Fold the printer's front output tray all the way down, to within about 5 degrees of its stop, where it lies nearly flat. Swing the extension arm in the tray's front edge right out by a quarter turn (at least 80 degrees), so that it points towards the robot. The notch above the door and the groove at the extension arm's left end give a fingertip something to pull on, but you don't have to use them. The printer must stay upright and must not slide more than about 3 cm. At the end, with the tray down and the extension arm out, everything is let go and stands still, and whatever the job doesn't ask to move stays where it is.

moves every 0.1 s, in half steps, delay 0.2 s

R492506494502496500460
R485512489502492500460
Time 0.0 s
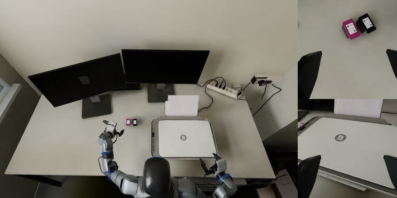C556 R579738312464529589593506536082e579756253 L447765367535561571591497458082e443753299

R468536477503482497460
R456554467505474495460
R449576466509470494464e414528440
R446586471510468490482e412520448
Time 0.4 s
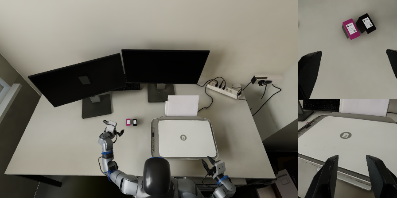C556 R574744308456526586590508543019e572759249 L447765367535561571591497458082e443753299

R445594484510468491500
R446598496510470491500
R455588508506476492500
R460576515503482493500
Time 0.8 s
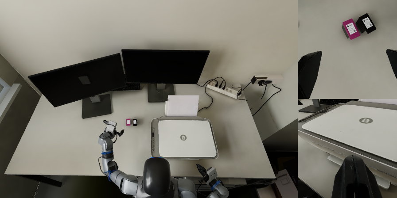C556 R566760305444521580582503557000e559763243 L447765367535561571591497458082e443753299

R473548518503488495500e497498497
R481532515501492496500e508490488
R488512509
R491498506
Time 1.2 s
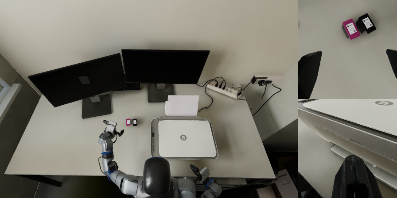C556 R562772307438524575577501563000e555765243 L447765367535561571591497458082e443753299

R496494501
R498492498
R496492499
R496492499
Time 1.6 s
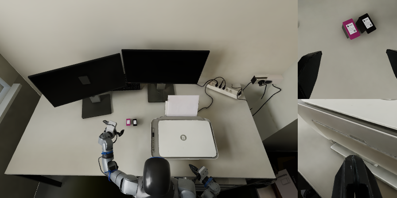C556 R561772308438524575577501564000e556764242 L447765367535561571591497458082e443753299

R496494501
R498496500
hold
hold
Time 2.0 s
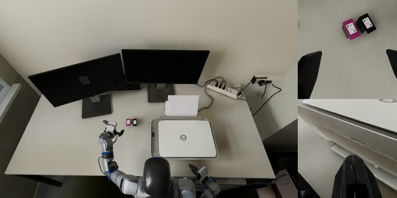C556 R561771308438523575577500564000e556764242 L447765367535561571591497458082e443753299

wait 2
R497500507
R493498514
R484498530500502500500
R477500542e517496502
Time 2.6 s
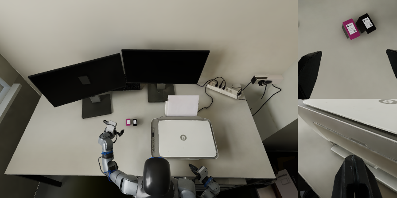C556 R560771309437522575577500564000e556764242 L447765367535561571591497458082e443753299

R475504545e519496504
R474504541498502502500
R480502531
R486504522
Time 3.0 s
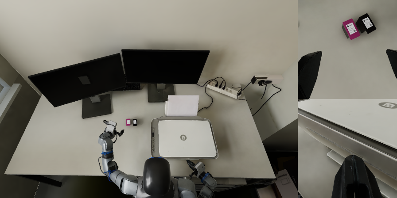C556 R556771316439523576578500563000e558764243 L447765367535561571591497458082e443753299

R494510508495500497500
R498512498492500494500
R499516486490498490500
R499520480487496489500
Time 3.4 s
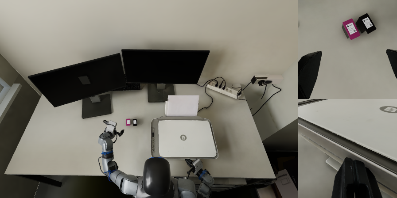C556 R554771318438523575578501563000e559764244 L447765367535561571591497458082e443753299

R500530471482492484500e515476478
R500538465477490481500e519472475
R500548463477488479500
R501552467479490478500
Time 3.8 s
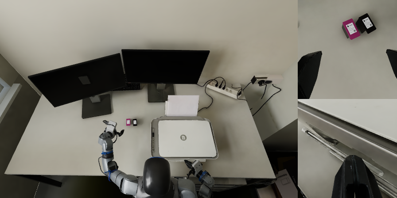C556 R555775312438536570575501566000e560762241 L447765367535561571591497458082e443753299

R502560471478488476500
R502564475476488477500
R502554483481490480500
R503546487484494483500
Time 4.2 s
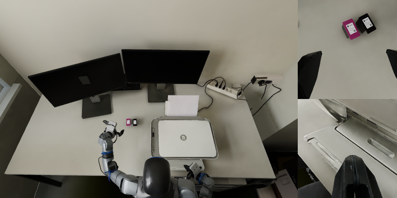C556 R554784308439552560570500571000e562758239 L447765367535561571591497458082e443753299

R505528493491498490500
R505516497495500495500
R504508499
R504506499
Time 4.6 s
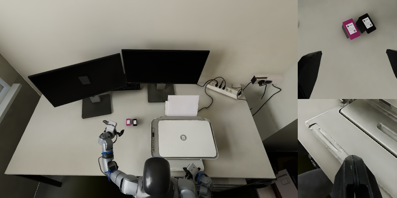C556 R554789306440559555568501573000e563758239 L447765367535561571591497458082e443753299

R504504501
R504504501
R502502500
R502502500
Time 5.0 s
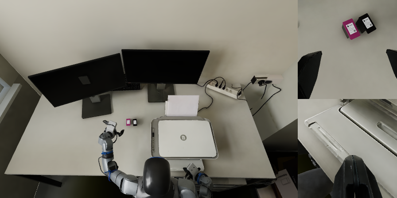C556 R554790306441559555568501573000e563758239 L447765367535561571591497458082e443753299

hold
hold
R494500499500498498500
R485502499
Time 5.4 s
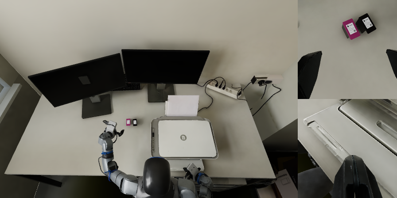C556 R555790306441560554568501573000e563758239 L447765367535561571591497458082e443753299

R463502500500492498500
R447504500497490497500
R442510499497488497500
R444514498497490497500
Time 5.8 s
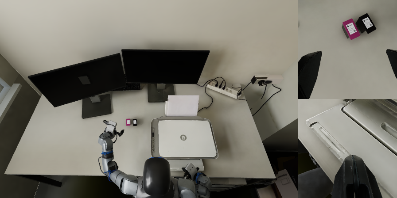C556 R550790306440561552566500575000e563759239 L447765367535561571591497458082e443753299

R461520499497492497500
R473524500497492497500
R486520501
R494516499
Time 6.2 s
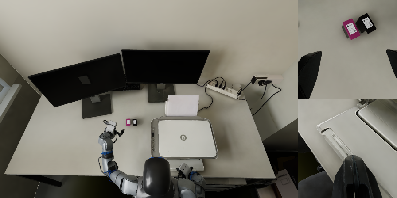C556 R543794306439564547562500579000e562759239 L447765367535561571591497458082e443753299

R498512490498496498500
R502512481495494497500
R510506461490486494500
R516504443486480491500
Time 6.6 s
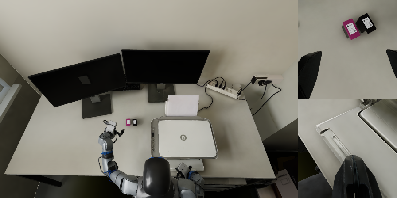C556 R542794306439563548559497580000e562759240 L447765367535561571591497458082e443753299

R528500432483476488500
R535500430483474488500
R544500432482474486500
R551500437484474485500
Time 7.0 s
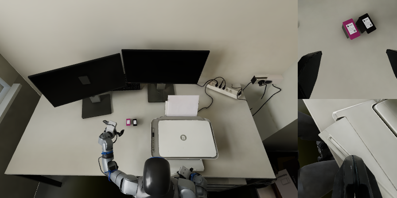C556 R546793298437569536546496589000e566754237 L447765367535561571591497458082e443753299

R559500443486474485500e542444496
R566502448486474485500e548442503
R571502459486476485500
R574504467488478484500
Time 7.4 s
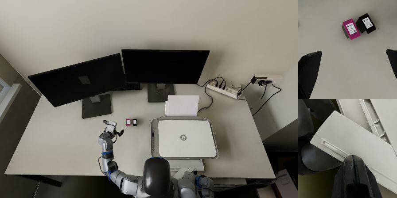C556 R555791289439577520527496596000e572747237 L447765367535561571591497458082e443753299

R578506474490478482500
R578506480492478481500e542460531
R567508489492484483500e541456534
R555508491491488488500
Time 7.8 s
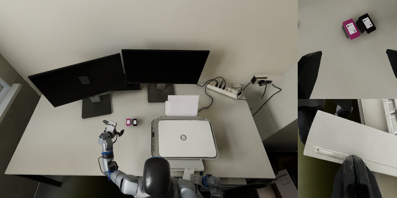C556 R567791286445583508509496600000e579741240 L447765367535561571591497458082e443753299

R533508492493496495500
R527508492493502497500
R516508490494504499500e508484508
R512508489494504499500e508482506
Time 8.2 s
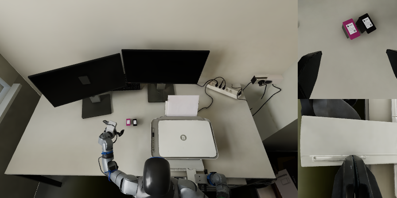C556 R573791287449586504501496600000e584736245 L447765367535561571591497458082e443753299

R508508488494506499500
R505506487494506499500
R508506488494506499500
R508506488494506499500
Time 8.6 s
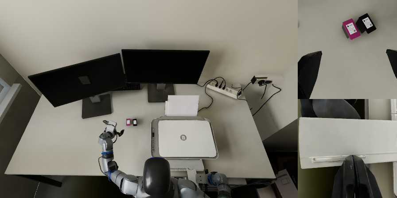C556 R574791287449586504501496600000e585735246 L447765367535561571591497458082e443753299

R507508486492506500500
R507508486492506500500
R508500488491506498500
R509492488493504495500
R518470488492504494540
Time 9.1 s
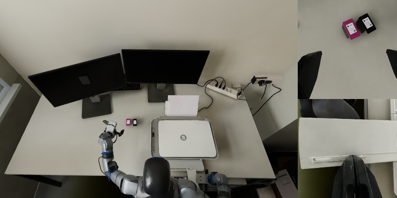C556 R574791287449586504502496600000e585733245 L447765367535561571591497458082e443753299

R524450490494502493540e504446499
R535440502501504494540e505440505
R536436512505502497540
R531450518509504496537
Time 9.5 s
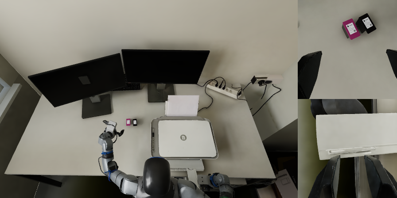C556 R578786282453588497502505600044e585728245 L447765367535561571591497458082e443753299

R525464513507504496522
R514480509506502499507e502478508
R510488508e502480508
R506494509
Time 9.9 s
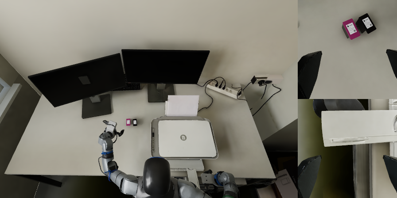C556 R581780283455589499502502600081e585723246 L447765367535561571591497458082e443753299

R505494511506504501500
R504494509
R504494507
R505496505
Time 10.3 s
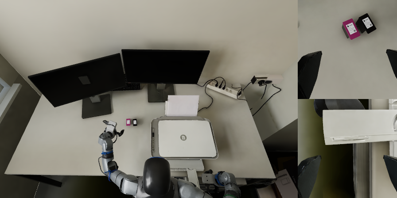C556 R581779284454589499502502600081e586721246 L447765367535561571591497458082e443753299

R503498503
hold
hold
hold
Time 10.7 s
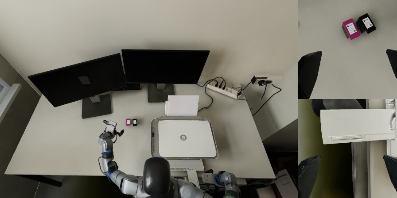C556 R582779284455589501503501600081e586721246 L447765367535561571591497458082e443753299

hold
hold
hold
hold
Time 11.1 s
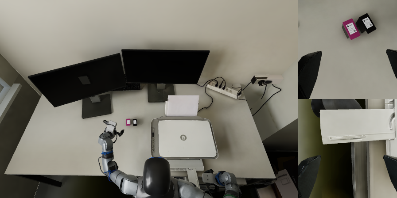C556 R582779284455589501503500600081e586721246 L447765367535561571591497458082e443753299

hold
hold
hold
hold
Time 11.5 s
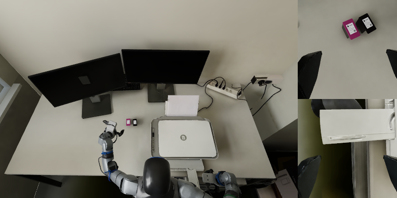C556 R582779284455589501503501600081e586721246 L447765367535561571591497458082e443753299

hold
hold
hold
hold
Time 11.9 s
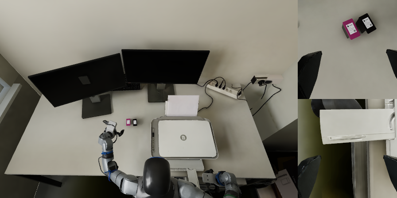C556 R582779284455589501503501600081e586721246 L447765367535561571591497458082e443753299

done
